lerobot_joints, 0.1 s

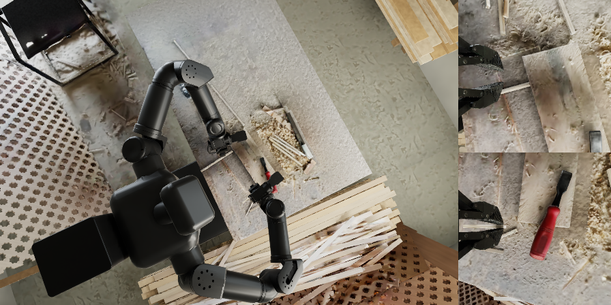R joints -64 -39 89 -104 -143 35 -75, 324 -90 58, -1 0 -100, 25 -97 0, 8. L joints 74 133 33 -127 146 8 47, 261 187 47, 0 -1 -100, -14 -99 1, 24. Camera 211 -18 1404, 6 13 -99, 91 -42 0
{"right_j1.pos": -64.1, "right_j2.pos": -38.5, "right_j3.pos": 89.3, "right_j4.pos": -104.1, "right_j5.pos": -143.1, "right_j6.pos": 35.3, "right_j7.pos": -74.9, "right_grip.pos": 8, "left_j1.pos": 73.6, "left_j2.pos": 133.4, "left_j3.pos": 33.0, "left_j4.pos": -126.8, "left_j5.pos": 145.7, "left_j6.pos": 8.0, "left_j7.pos": 46.9, "left_grip.pos": 25}

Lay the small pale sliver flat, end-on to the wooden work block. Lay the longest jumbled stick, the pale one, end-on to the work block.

{"right_j1.pos": -64.0, "right_j2.pos": -35.5, "right_j3.pos": 89.8, "right_j4.pos": -103.5, "right_j5.pos": -143.9, "right_j6.pos": 32.2, "right_j7.pos": -76.3, "right_grip.pos": 0, "left_j1.pos": 69.2, "left_j2.pos": 132.1, "left_j3.pos": 29.3, "left_j4.pos": -125.4, "left_j5.pos": 137.6, "left_j6.pos": 18.3, "left_j7.pos": 42.4, "left_grip.pos": 27}
